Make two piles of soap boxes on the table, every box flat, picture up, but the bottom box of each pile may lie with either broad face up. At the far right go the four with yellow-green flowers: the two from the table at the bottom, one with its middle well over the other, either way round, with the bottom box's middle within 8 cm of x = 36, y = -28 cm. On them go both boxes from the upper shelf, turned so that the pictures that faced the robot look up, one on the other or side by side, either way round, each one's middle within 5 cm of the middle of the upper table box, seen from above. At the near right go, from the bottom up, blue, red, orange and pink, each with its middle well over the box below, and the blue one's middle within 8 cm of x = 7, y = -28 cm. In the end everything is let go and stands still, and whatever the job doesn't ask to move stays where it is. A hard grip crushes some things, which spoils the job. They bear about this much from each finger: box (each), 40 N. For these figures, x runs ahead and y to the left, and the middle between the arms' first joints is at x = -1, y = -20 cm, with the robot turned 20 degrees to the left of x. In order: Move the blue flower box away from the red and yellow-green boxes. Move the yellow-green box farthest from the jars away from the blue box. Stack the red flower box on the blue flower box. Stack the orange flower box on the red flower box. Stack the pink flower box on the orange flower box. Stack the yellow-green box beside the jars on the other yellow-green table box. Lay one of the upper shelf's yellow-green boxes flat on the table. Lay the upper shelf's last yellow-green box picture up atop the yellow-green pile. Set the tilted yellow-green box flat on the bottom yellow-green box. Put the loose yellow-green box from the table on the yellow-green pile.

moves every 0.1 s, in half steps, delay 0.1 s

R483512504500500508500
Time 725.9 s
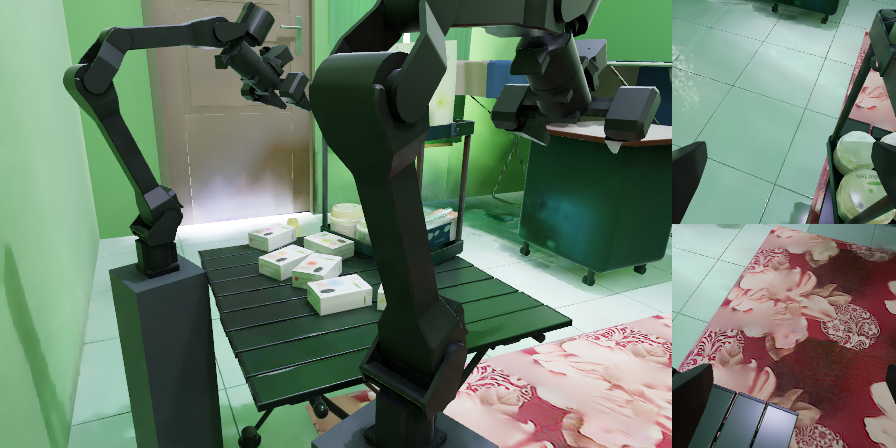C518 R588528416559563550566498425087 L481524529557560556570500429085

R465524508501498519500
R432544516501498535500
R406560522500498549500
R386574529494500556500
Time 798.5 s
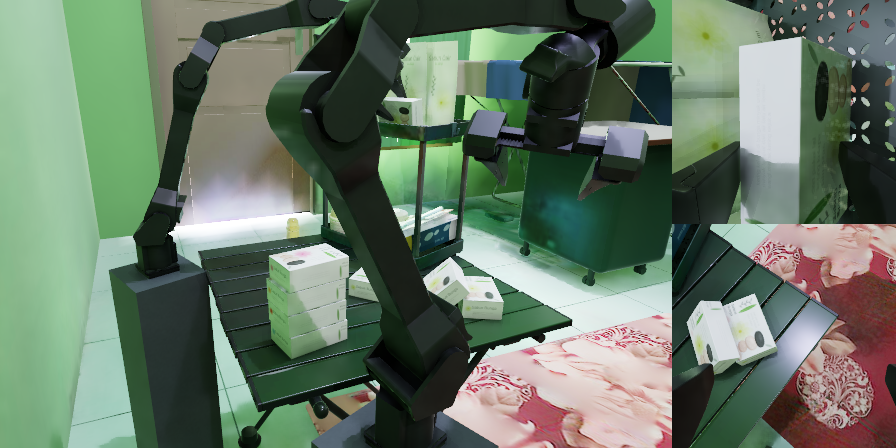C518 R569540400525580554587506451086 L535522498566570528446569452047

L484500488501500504504
L484500488501498504504
L485496486500500502504
L500500500500500500504
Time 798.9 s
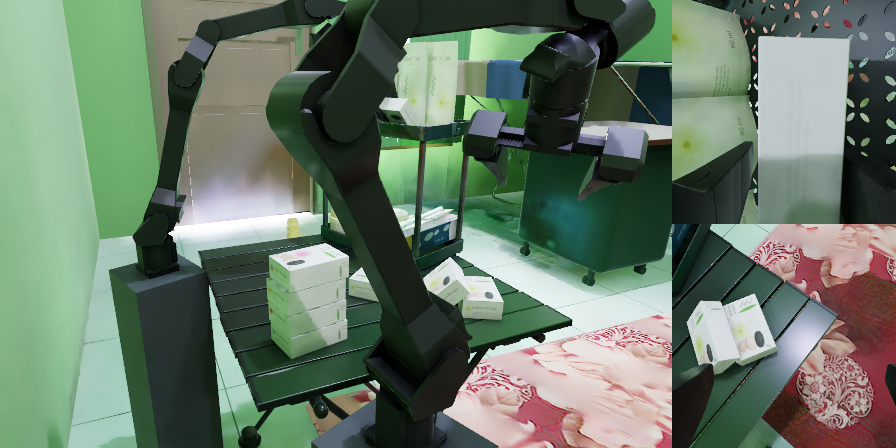C518 R569540400525580554587506451086 L532524495562574527443566452037

L500500500
L500498498500500500504
L499498498
L499496498
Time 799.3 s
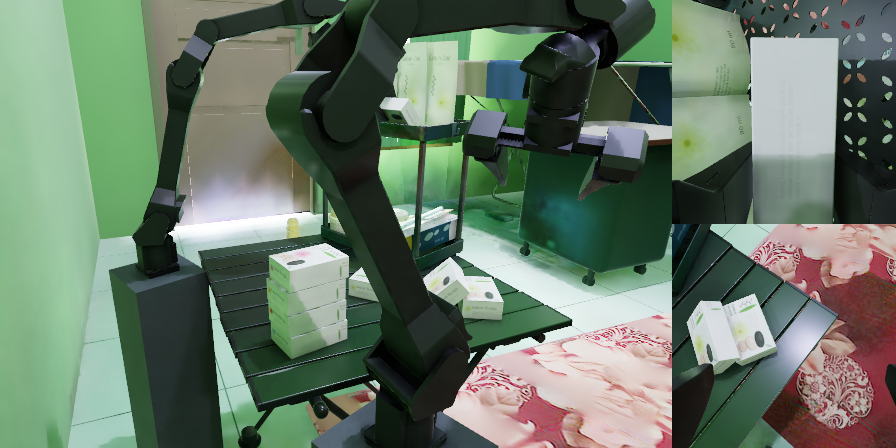C518 R569540400525580554587506451086 L532524495562573528443567452032

L500494500500500498504
hold
R491510510495496503500
R485524519488492505500
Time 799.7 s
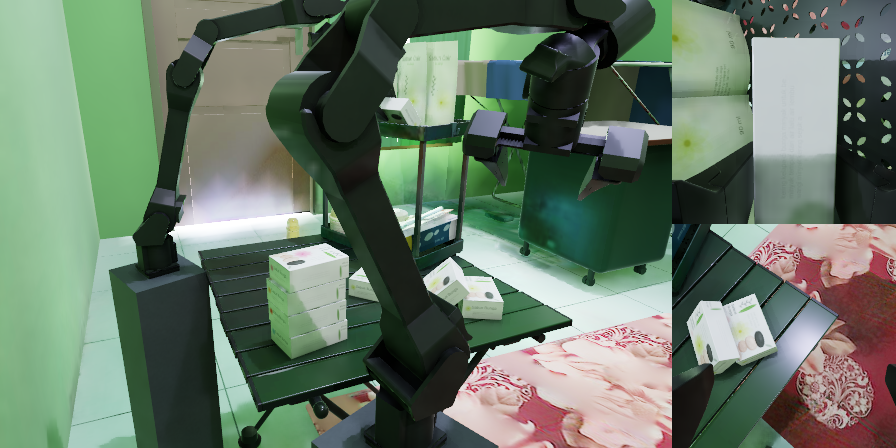C518 R569540400525581554587506451086 L532524495562573528443567452031

R468546537474486506500
R456564551464482505500
R448578561455480497500
R445582565453478490500
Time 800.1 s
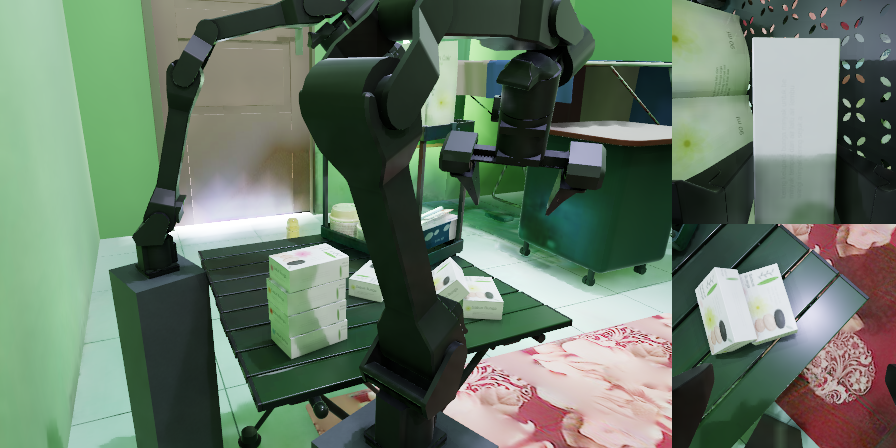C518 R562550408517590540592500461086 L532524495562573528443566452031

R444584568456478479500
R446584569460480471500
R449578565467484467500
R454570559474486465500
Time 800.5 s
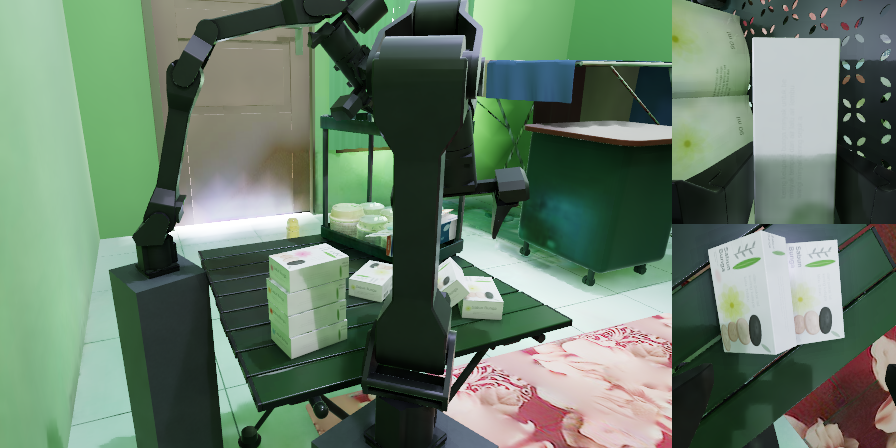C518 R550566422527595515595476479086 L532524495562573528443566452031

R468548544484490471500
R478534530490492481500
R490514514496496491500
R497506503
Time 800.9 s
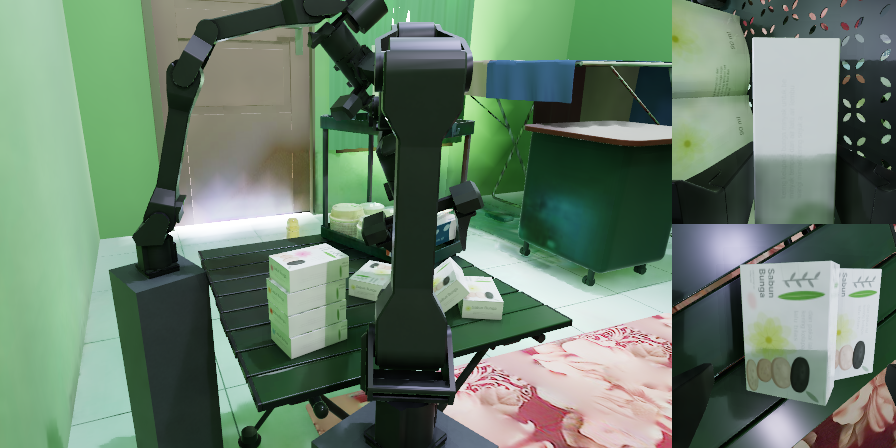C518 R544576430543590507590458489086 L532524495562573528443566452031

hold
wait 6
R506516501
R514532501
R520542503496500499500
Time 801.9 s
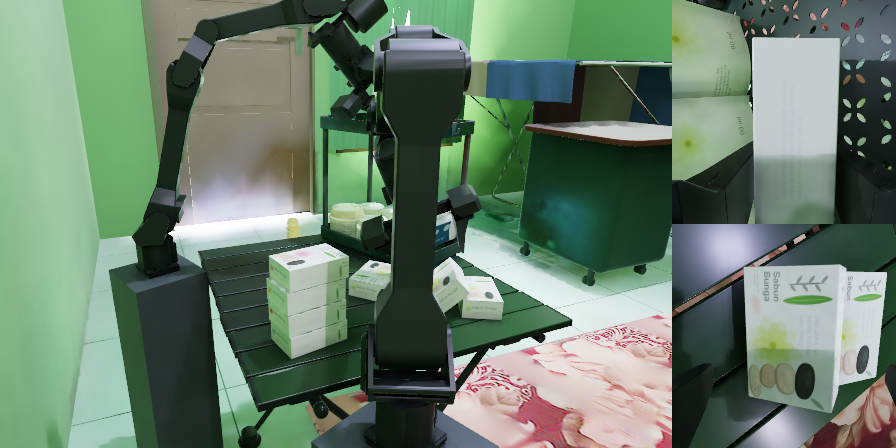C518 R544578430543590507590458489086 L532524495562573528443567452031

R520544503
R516540502
R516534502
R514528503
